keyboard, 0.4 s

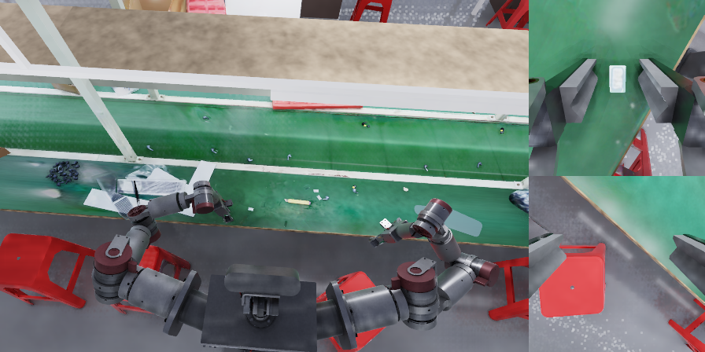R 481 1220 425, -1 96 30, 81 -17 57, 83. L -154 1361 561, 20 98 8, 38 0 -92, 37. Camera 1375, 1 87 49, 100 -1 0

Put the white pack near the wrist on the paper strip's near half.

L> w1 x30
